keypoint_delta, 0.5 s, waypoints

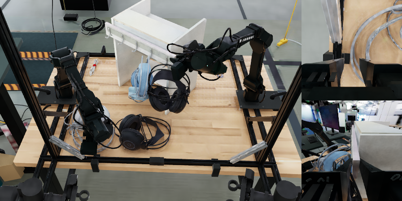R 88 679 894, -74 26 61, 63 -2 77, 15. L -250 966 698, -14 99 1, -3 -2 100, 26. Camera 1042, 0 71 70, 100 0 0

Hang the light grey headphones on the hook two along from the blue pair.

R500500500510500511490500488 L492549500501500497501502510
